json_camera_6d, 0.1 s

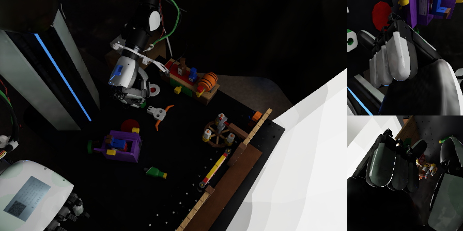R -199 157 426, 24 13 96, -82 -50 28, 24, tips 38 96 70, 40 48 74, 24 75 5, 40 72 -8, 55 71 -20. L -102 -50 750, 13 55 82, -58 72 -39, 26, tips 18 -98 81, 18 -45 82, 14 -73 18, 31 -74 7, 48 -74 -3. Camera 665, 0 -48 -88
{"right": {"position": [-0.199, 0.157, 0.426], "rotation": [-0.522, 0.853, 0.015, -0.817, -0.505, 0.278], "gripper": 0.024, "thumb": [0.038, 0.096, 0.070], "index": [0.040, 0.048, 0.074], "middle": [0.024, 0.075, 0.005], "ring": [0.040, 0.072, -0.008], "little": [0.055, 0.071, -0.020]}, "left": {"position": [-0.102, -0.050, 0.750], "rotation": [0.807, 0.423, -0.412, -0.575, 0.720, -0.389], "gripper": 0.026, "thumb": [0.018, -0.098, 0.081], "index": [0.018, -0.045, 0.082], "middle": [0.014, -0.073, 0.018], "ring": [0.031, -0.074, 0.007], "little": [0.048, -0.074, -0.003]}}

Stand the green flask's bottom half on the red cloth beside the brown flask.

{"right": {"position": [-0.199, 0.157, 0.426], "rotation": [-0.522, 0.853, 0.016, -0.817, -0.505, 0.279], "gripper": 0.028, "thumb": [0.038, 0.096, 0.070], "index": [0.040, 0.048, 0.074], "middle": [0.024, 0.075, 0.005], "ring": [0.040, 0.072, -0.008], "little": [0.055, 0.071, -0.020]}, "left": {"position": [-0.102, -0.050, 0.753], "rotation": [0.808, 0.425, -0.409, -0.575, 0.721, -0.386], "gripper": 0.032, "thumb": [0.018, -0.098, 0.080], "index": [0.018, -0.046, 0.082], "middle": [0.014, -0.073, 0.018], "ring": [0.031, -0.074, 0.007], "little": [0.048, -0.074, -0.003]}}
